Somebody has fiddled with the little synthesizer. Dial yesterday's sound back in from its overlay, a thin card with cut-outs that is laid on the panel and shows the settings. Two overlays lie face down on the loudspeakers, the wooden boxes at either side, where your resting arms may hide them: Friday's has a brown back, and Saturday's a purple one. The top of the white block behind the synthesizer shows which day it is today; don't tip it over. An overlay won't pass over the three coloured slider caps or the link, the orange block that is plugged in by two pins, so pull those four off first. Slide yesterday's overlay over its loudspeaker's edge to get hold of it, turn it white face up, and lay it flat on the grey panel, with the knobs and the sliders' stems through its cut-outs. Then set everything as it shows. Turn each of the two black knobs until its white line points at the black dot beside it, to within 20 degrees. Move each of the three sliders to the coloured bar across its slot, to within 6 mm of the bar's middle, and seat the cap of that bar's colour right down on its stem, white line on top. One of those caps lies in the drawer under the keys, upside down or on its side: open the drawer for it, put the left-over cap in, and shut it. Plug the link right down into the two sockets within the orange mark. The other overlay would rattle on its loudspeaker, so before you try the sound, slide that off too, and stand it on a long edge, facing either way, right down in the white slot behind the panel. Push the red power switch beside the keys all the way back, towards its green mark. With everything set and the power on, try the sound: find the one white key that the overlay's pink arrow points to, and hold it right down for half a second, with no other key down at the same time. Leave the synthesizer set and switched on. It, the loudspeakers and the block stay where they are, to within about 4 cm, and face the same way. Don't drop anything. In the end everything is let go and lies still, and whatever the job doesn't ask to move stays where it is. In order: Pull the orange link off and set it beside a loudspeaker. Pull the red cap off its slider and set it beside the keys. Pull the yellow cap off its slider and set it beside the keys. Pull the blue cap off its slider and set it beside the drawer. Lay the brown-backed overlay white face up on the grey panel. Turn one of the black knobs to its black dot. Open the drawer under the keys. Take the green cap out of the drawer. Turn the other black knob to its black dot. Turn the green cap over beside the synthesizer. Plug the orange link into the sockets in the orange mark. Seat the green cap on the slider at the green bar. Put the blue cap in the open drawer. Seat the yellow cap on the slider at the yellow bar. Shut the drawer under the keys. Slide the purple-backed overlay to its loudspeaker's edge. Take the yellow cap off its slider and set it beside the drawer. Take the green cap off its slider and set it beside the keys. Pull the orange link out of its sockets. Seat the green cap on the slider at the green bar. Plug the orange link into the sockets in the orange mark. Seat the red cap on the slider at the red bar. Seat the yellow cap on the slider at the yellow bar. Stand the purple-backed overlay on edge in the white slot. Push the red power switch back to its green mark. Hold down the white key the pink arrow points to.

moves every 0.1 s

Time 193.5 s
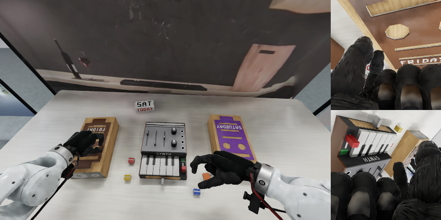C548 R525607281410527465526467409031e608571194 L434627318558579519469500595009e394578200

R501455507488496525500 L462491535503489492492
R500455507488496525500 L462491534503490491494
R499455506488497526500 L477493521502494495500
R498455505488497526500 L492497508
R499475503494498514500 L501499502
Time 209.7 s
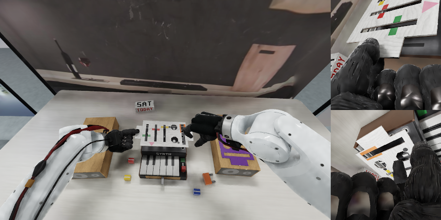C548 R527611314465590476542492410022e604577228 L471623333564496577508600498000e414591223

hold
hold
hold
L499506499499503495500
L498513499497505490500
L495517500497503494500
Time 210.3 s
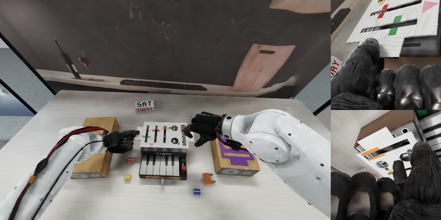C548 R527611314465590476542492410022e604577228 L471626333567492574516599496000e412590224

L497514501e485490508
L501512500e485490507
L500514499
L500514499
L500514499
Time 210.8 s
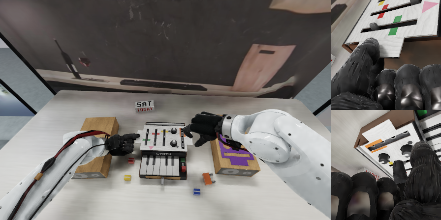C548 R527611314465590476542492410022e604577228 L470633333567492574517598495000e408587227

L501509499e496497503
L502503500e496497503
hold
hold
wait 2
L499500499500500500522
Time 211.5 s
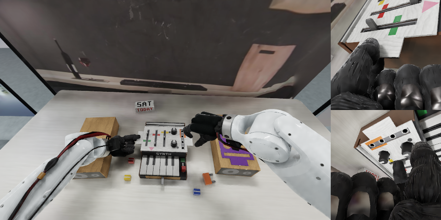C548 R527611314465590476542492410022e604577228 L471634333567492574517598495003e408587227

L499500499500500500522
L500500500500500500512
hold
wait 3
L499500485
L497500471
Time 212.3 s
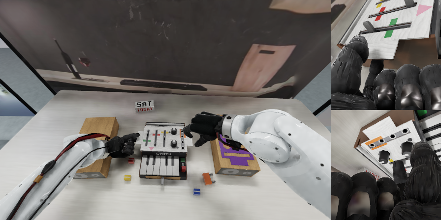C548 R527611314465590476542492410022e604577228 L471634330567492574517598496018e406586225

L495499464
L494495464
L496474476502502501500
L498456487504504503500
L499463495513510507500e476479501
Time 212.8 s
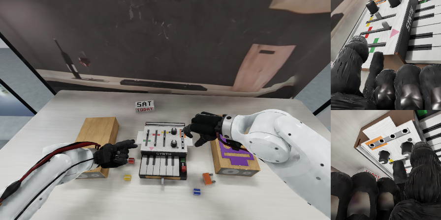C548 R527611314465590476542492410022e604577228 L469623318571490570514599500018e398582214

L499482495520516510500e475476507
L498496494521519512500
L499497495521519511500
L499497496521519512500
L499497496521519512500
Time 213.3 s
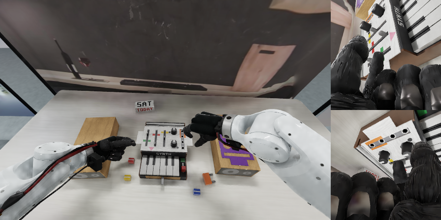C548 R527611314465590476542492410022e604577228 L470619315592485536500593537018e389572218

L499497497521519511500
L499498497521518511500
L499497497521518511500
L499496497521518511500
L498496498522518512500
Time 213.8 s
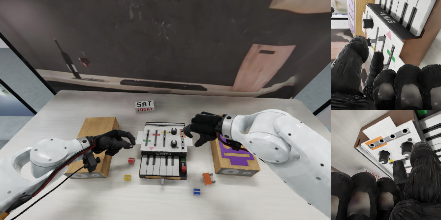C548 R527611314465590476542492410022e604577228 L470617313600499499502571571018e386567223

L499496498522519512500
L499496498521519511500
L499496498521518511500
L499496498521518511500
L499496497521518511500
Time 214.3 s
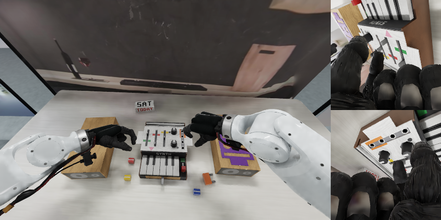C548 R527611314465590476542492410022e604577228 L470616311592526469519540590018e385564227

L499496498522518511500
L499495498522518511500
L501496497521518511500
L502497496521519510500
L505500495520519509500
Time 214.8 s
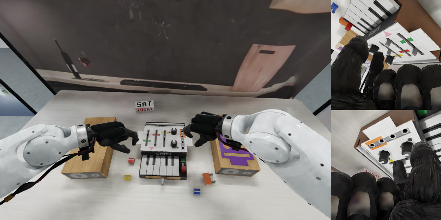C548 R527611314465590476542492410022e604577228 L470615308570558458545510589018e385563229

L508502494519518509500
L511505492519518509500
L513507491519518508500e507509503
L516511489517518508500e508512503
L518513487516518508500
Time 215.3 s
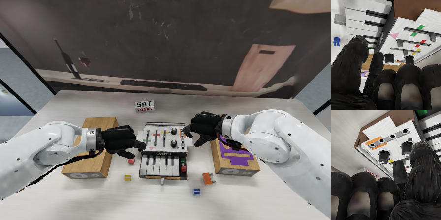C548 R527611314465590476542492410022e603577228 L476620304543582463572493569018e388566232

L520515486516518507500
L521516485516519507500
R492505512502507495500 L521517484515519507500
R483511524504514490500 L522518484515518507500
R473512527505515490507 L522519484516518507505
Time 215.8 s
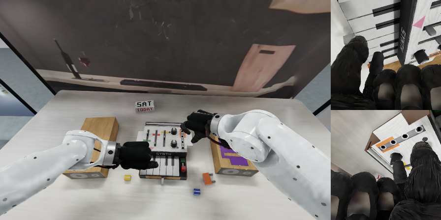C548 R524615321472595484528492404024e597581233 L485630297520596480592489538019e392570235

R473512527505514490507 L523518484516519507505
R474512526504514489507 L522517485515519507500
R474512527504515489505 L522517485515518507500
R473512528505515489506 L522518485516518508500
R473513528505515489505 L523518484516519508500
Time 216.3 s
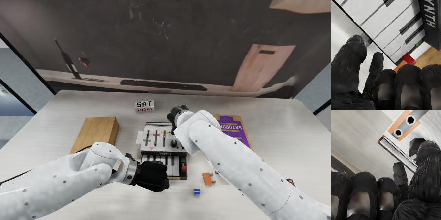C548 R513622335490600499497499400033e577586245 L495640290501600506600498503021e397573239

R482508515502508494500 L515510490509511504500
R491502503 L506502496502503500500
hold
hold
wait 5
R500508500 L499510500
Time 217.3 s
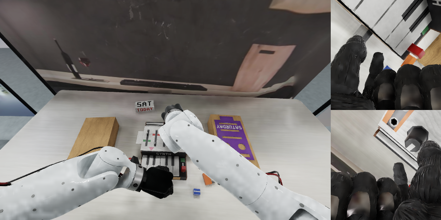C548 R510623338493600500493500400034e570586249 L498641288501599511600500497021e399574241

R501516500 L499521500
R501519499 L500523499
R499518498 L501521497
R498511498500500500464 L501512497499500500477
R498505498500500500464 L501505497499500500477
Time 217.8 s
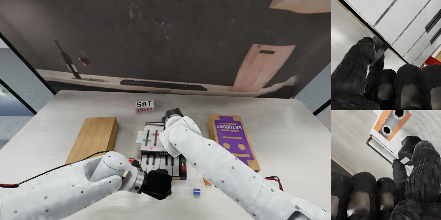C548 R510629338493600500493500400021e570587248 L497650288500599511600500497008e401575241

R500501499500500500482
R501501500500500500482 L502500499
R500501500500500500482 L502500499
R500501500500488500490 L501500484
R501501500500477500490 L500500470
R502501499501474500490 L500500460
R502501499501474500490 L500500459
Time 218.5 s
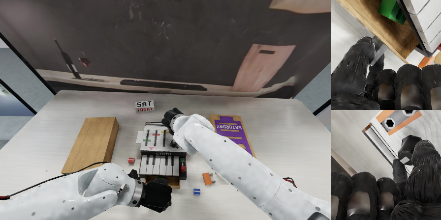C548 R510630338493600499524500403021e578584248 L497650278500599512600500498008e398575236

R503501500500473500490 L500500464
R503501500500473500490 L500500470
R503501500500474499490 L501500482499501500523
R503501501500474499490 L502500491499501500523
R503501501500474499490 L501500495499501500512
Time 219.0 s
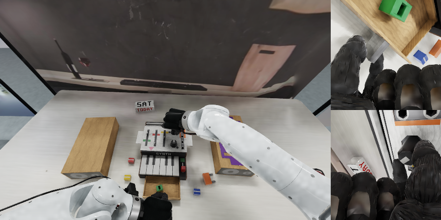C548 R509630337494600496568501427021e586577252 L497650269500599511600500497022e395574232

R504501501500474499490 L501500497
R503501502500474499490 L498481502
R504501502500474499490 L495463506
R504501502500474499490 L487464526
R503501503499474499490 L479475538
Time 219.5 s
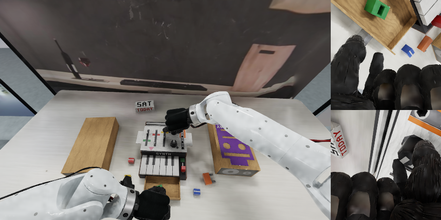C548 R510630337497600494595501469021e585567262 L494639273501600509600500495022e392571233

R503501503499475499490 L483488529
R503501503500475498490 L493495514
R503501504501485498521e481478520 L499499502
R503501504501496498521e493489508
R503501503501500499515
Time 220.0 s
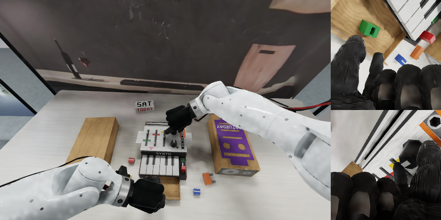C548 R510630338500600494600500496033e577557272 L491637278500599510600500496022e390568235

hold
hold
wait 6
R499487490497500500500 L503504504493493499500
R499473481495500500500 L506509507486487498500
R498479465492499501500 L508511509484485498507
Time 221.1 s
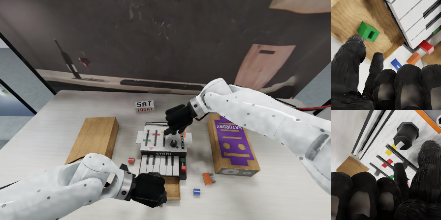C548 R510625333500599489600500496034e581556271 L492638280501600501600499506023e392570235

R497492452489499501500 L508512508484485498507
R498502467493500500500e517496492 L509512508484485498507
R499501490e508488502 L508512508483484498505
R504500501 L505507505491491498500
R502499501 L502503501
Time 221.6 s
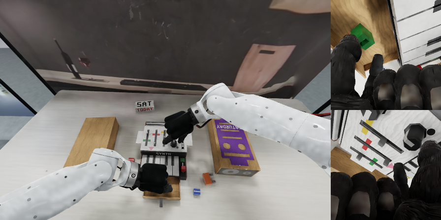C548 R509623321499598479600500496034e588555268 L495643284508597476595500530031e399577235

L501501498
hold
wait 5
L501508499
L502516498
L502519497
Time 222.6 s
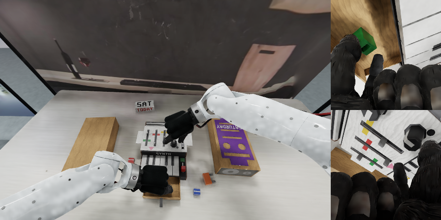C548 R509623321499598479600500496034e588555268 L496647284508597476595499530031e400578235

L501517497
L500510498499499500467
L500504498499499501467
L500501499499500500483
L500501499500500500483
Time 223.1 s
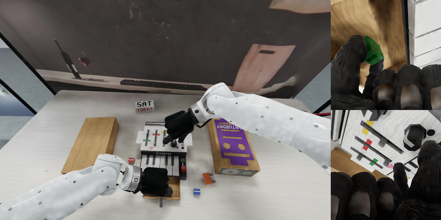C548 R509623321499598479600500496034e588555268 L496650283509597475595499531021e401579235

L500501500500500500483
L500492500
L500483500
L500478501
L499478502
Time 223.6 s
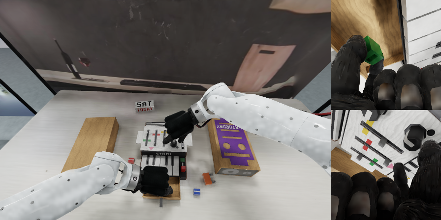C548 R509623321499598479600500496034e588555268 L496645283508596475595500531021e399578235

L499486502
L500494502
hold
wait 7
R501508500 L489484497500493500490
R501515501 L478468493500485500490
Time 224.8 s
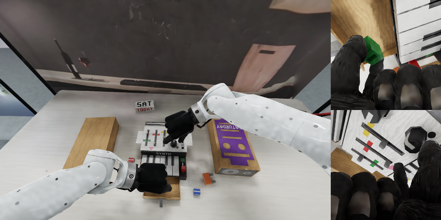C548 R510625322499598480600500495034e588555268 L493637283510597476592500538021e395574232

R500519499 L464476487500484500490
R499518498e492498505 L456490482500486500490
R499511498499499500463e495494506 L450500480499487501490
R501504499500499499463 L450502479499488501490
R499500500500500500483 L450504480499487501490
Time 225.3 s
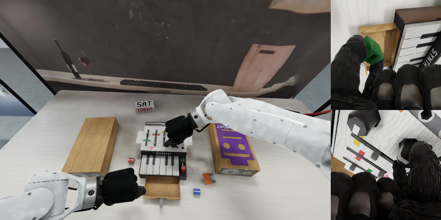C548 R510630321499598479600500496021e586554269 L471632276517597481580498561021e379557217

R499500500500500500483 L450504480499487501490
R499500500500500500483 L455516481498488501490
Re499491505 L459527482498488502490
R499500500500511500490e512496495 L472538485498490501490
R500500501501521500490 L483544488498493501490
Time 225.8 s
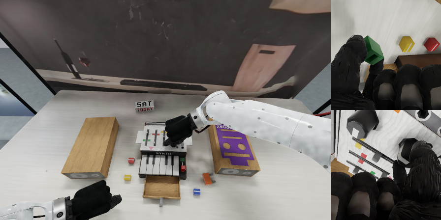C548 R509630322498598479599499485021e588553268 L452643270519597484566499575021e375545212

R500500499501525501490 L493537493499496500490
R500500498500526501490 L498528495
R500500498500526500490 L500515497499499500524
R500500498500526500490 L500506497499499500524
R500500498500525501490 L501501498500500500515
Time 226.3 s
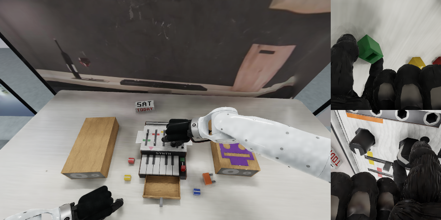C548 R509630322488598483580500440021e598558258 L451652269520597484564500577036e376551211

R500500498500525501490 L501501498
R500500498500526500490 L501501498
R500500498500526500490 L501501498
R499500498500525501490
R499500498500525501490
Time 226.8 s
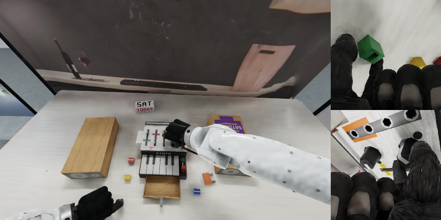C548 R510630322481598491543500410021e599564253 L451652269520597484564500577037e376551211

R499500498500526500490
R498500498500526500490e485520498
R498500498500525500490e481520500
R497500498500525501490
R497500499500525501490
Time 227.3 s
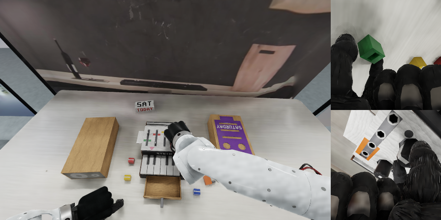C548 R510630322480598501496500400021e590572253 L451652268520597484564500577037e376551211

R496500499500525501490
R496500499500525501490
R496500500500525500490e463528493
R495500500500525500490e455541477
R495501499499527502490
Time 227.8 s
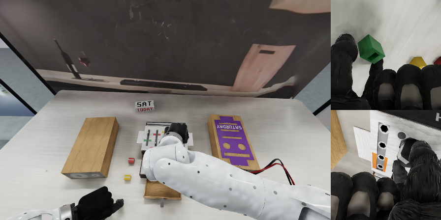C548 R511630322484598511451502413020e573583252 L451652268520597484564500577037e376551211

R495501499499527503490
R495501499500526503490e435530465
R495501499500515502522e455520472
R495502497498505502522
R497500499499500501514
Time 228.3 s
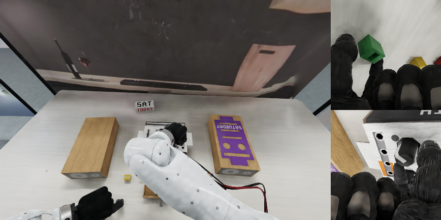C548 R509630322486598515429501430032e554592242 L451652268520597484564500577037e376551211

hold
hold
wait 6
R506488496499497497500 L500498500507500508500
R511476491498493494500 L500496500514500517500
R519486484497487490507e512509478 L504495496515501519500
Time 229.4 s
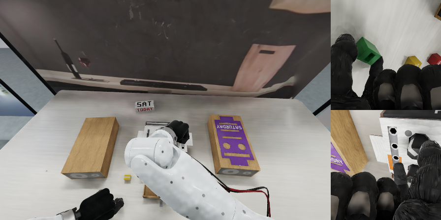C548 R511625320490599513433503426034e555593241 L450651270506600495564500577037e377552210

R526503477495483486507e522510472 L505495496516501518500
R530513473493482485508 L505497497516500518500
R529511474494482485506 L504499496515500518500
R529509475495481484507e531502471 L505501496515500518500
R528510475495481484506e529501468 L504502496515500519500
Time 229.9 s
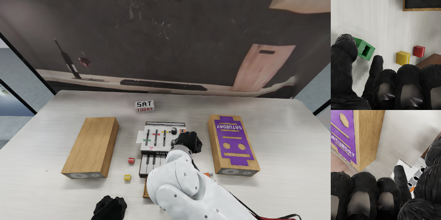C548 R527628308518598505467510406047e572595227 L451649270467590529565499576037e381562207

R529513473494482485507 L503504495508500511500
R530512474494482484506 L502504496
R528516475494481483506 L499501500
R525520477494481484500e532487480 L499500500
R522533480494482484500e524489482
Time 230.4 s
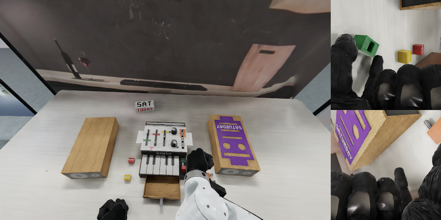C548 R540636297543590506502506400054e588590218 L452650269462587532565500576037e384566206

R518544482494482484500
R512530488495490490500
R506510495498497497500
R500500500
hold
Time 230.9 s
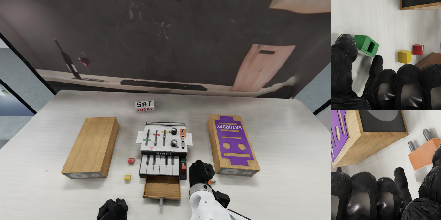C548 R544645294552585508515500401054e593588215 L452650269462587532565500576037e384566206

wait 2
R501508500 L499505503500498500500
R502516501 L498510505500496500500
R502518500500500499494 L498507504500497499461
R500500500500500500494 L500500500500500500461
R500500500 L500500500500500500483
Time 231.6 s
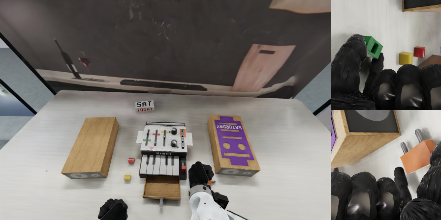C548 R544649294552585509516501401052e592588215 L451651269461587532563500578021e385567205

R501502501 L499501499500500500484
R502503500 L499501500500500500484
hold
hold
R500506500 L500499499492500490490
R500511499500500499500 L499498499484500481490
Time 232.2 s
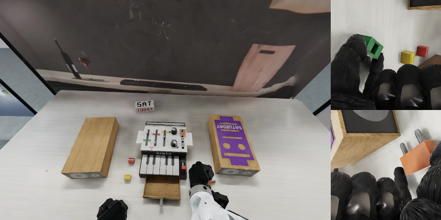C548 R545650294552585509515501401051e592589215 L452651268471593524563500578020e383564206

R500508499499500499460 L495496500482500479490
R500506498499500499460 L494495502483500479490
R500503498499500499466 L493495503484500479490
R500503498499500500466 L492496504484500480490
R500503498499500500466 L492496505484500480490
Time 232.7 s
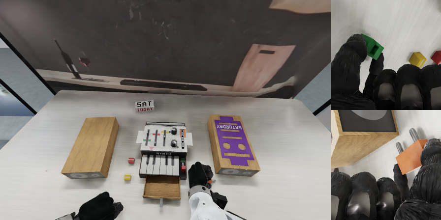C548 R545651294553584509515501401038e591589215 L452650266512599490563500578020e376550210

R501503498 L493496506484500480490
R500494498 L493496507484500479490
R500485498 L493496506483499479490
R500486500 L493497506483499479490
R501494502 L495498506484499479490
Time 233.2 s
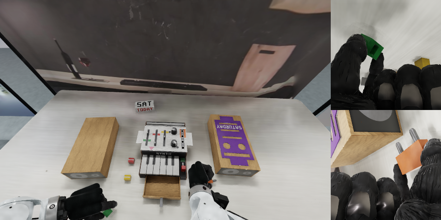C548 R544647293553585508516500401038e592588215 L450648265546580461564501577020e376551212

R502498501 L495499507484499479490
R502498501 L496499506483499479490
R501498501 L497508506488498485490
R501499501 L498517505493499491490
L500512502496500496525
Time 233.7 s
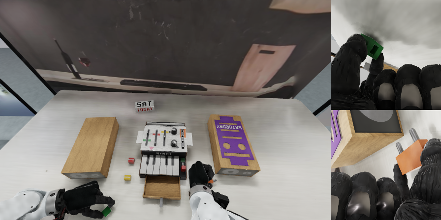C548 R545647294553585508516500401038e593588215 L448651266567550445563500577021e383564216

L501503504499499499525
L500501501500500500515
hold
hold
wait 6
R497477505499501508490 L500499500509500511500
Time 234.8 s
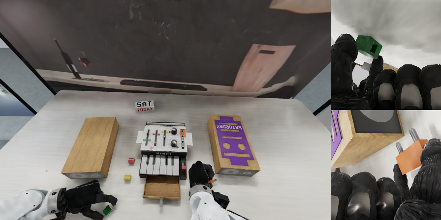C548 R544646294551586507515500401038e593588215 L448652267566553447563500578037e383564216

R494455510499502516490 L501498500518500521500
R493443518501502521490 L502494496520501523500
R493446520501502522490 L502494494520502524500
R491458526501502524490 L503494494520502524500
R488471529501502525490 L504495494520501523500
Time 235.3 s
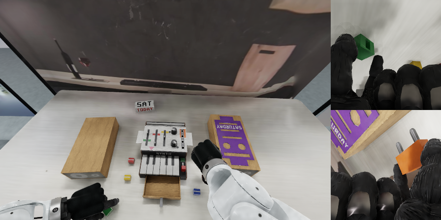C548 R539625302513599503512502401038e600582216 L448651268532591475564499577037e376550212

R489483532501503525490 L504497493519501522500
R488491534500503525490 L505498492519501523500
R489497534499503525490 L505499494519501523500
R487498534499503526490 L507500493519501522500
R488499534499504525490 L506501493519501522500
